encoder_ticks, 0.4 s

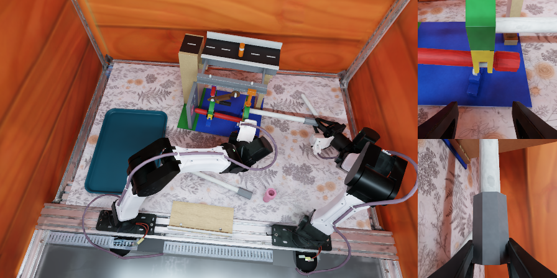R joints -28 105 39 42 -63 -102, 411 -370 110, 81 56 -19, 25 -2 97, 28. L joints -64 117 80 -12 -47 -39, 335 -86 111, 85 -8 -52, -10 -99 -2, 49. Camera -135 19 940, 47 2 -88, 8 -100 2
1724,3244,2497,2529,1335,883,28,1320,3379,2956,1913,1508,1604,49

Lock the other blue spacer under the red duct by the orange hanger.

1760,3236,2459,2595,1372,926,0,1320,3379,2956,1913,1508,1604,50
